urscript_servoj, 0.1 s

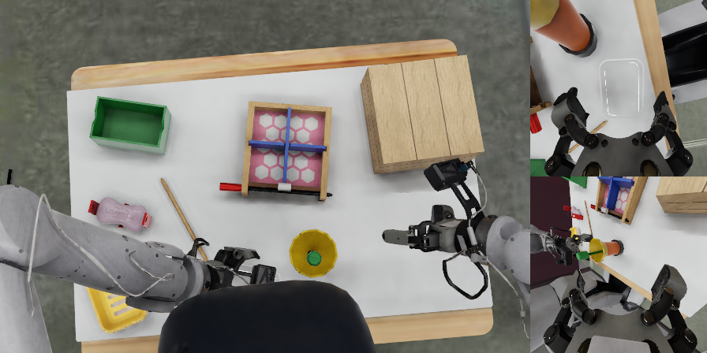R joints -120 -32 105 -119 -1 -4 56, 279 -254 190, 26 63 -73, 22 -77 -60, 120. L joints -1 -77 62 -101 31 7 2, 201 28 49, -9 -54 -84, -97 24 -5, 120. Camera 186 -9 1345, 17 -1 -99, -8 -100 0
servoj([-2.0887, -0.5655, 1.8312, -2.0690, -0.0097, -0.0746, 0.9771]) # right
rq_move(2) # right
servoj([-0.0118, -1.3383, 1.0807, -1.7615, 0.5411, 0.1292, 0.0414]) # left
rq_move(1) # left

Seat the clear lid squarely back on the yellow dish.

rq_move(0) # right
servoj([0.0142, -1.3478, 1.0745, -1.7341, 0.5422, 0.1257, 0.0587]) # left
